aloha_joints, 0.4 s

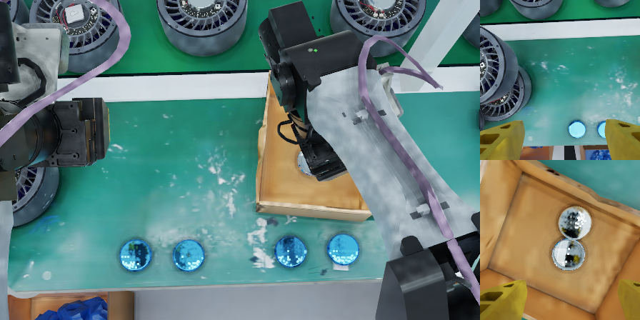R joints 17 96 74 -68 15 88, 298 -123 116, 8 -23 -97, -95 -32 0, 68. L joints 5 73 87 -80 2 5, 264 185 277, 42 0 -91, -1 -100 0, 59. Camera 52 0 816, 30 -1 -96, -3 -100 0
[0.089, 1.270, 1.522, -1.388, 0.041, 0.087, 0.62, 0.289, 1.674, 1.291, -1.180, 0.254, 1.535, 0.72]

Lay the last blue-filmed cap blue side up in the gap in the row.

[0.089, 1.270, 1.522, -1.388, 0.041, 0.087, 0.63, 0.310, 1.704, 1.225, -1.100, 0.256, 1.598, 0.73]
